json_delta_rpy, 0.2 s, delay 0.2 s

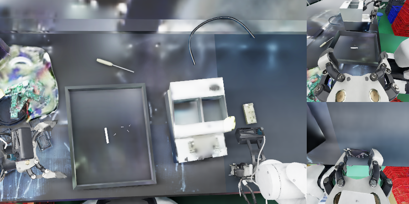R 271 -346 13, 12 1 -99, 3 -100 0, 65. L 339 153 132, 17 -95 -26, -98 -18 0, 120. Camera 285 3 958, 20 -9 -98, -4 -100 9

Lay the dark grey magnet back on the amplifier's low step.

{"right": {"position": {"x": 0.0, "y": -0.2, "z": 1.2}, "grip": 0.30}}
